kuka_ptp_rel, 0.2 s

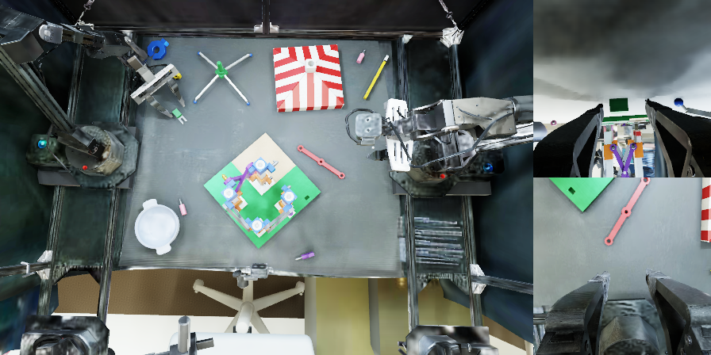R joints 5 -43 44 -2 69 6, -8 -260 210, 1 33 -94, 100 0 1, 33. L joints 72 16 45 -45 60 -29, 156 272 15, -51 -49 -71, 69 -72 0, 41. Camera -218 -22 935, 18 1 -98, 3 -100 0

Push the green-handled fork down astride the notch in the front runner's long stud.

R: GRIP(33.8)
L: PTP_REL {A1 0.07, A2 0.09, A3 -0.13, A4 0.06, A5 0.07, A6 0.03}
L: GRIP(42.4)
